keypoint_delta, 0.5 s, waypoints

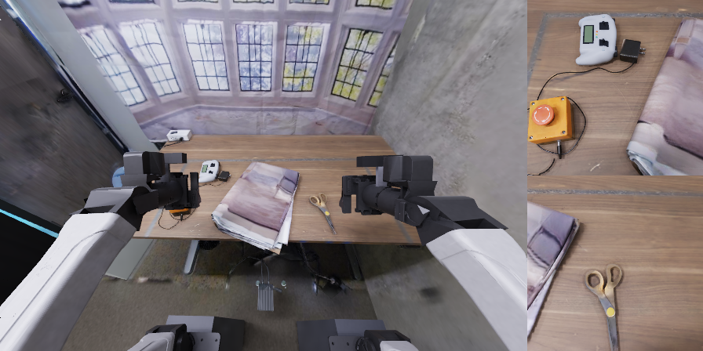R 267 424 266, 1 69 72, 100 -2 0, 74. L -248 428 287, -2 71 70, 100 0 3, 64. Camera 640, -1 73 68, 100 2 0

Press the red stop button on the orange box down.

L445518549464527475497529452
